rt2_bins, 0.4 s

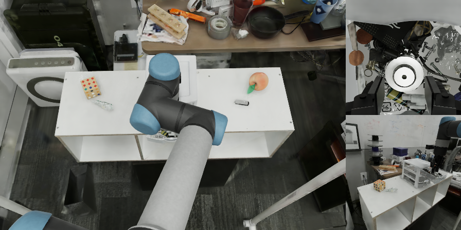R 554 -64 168, 0 0 -100, 0 -100 0, 37. Camera 108 -77 1053, 46 -1 -89, -2 -100 0

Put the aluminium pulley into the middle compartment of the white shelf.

0 128 128 121 128 128 128 145
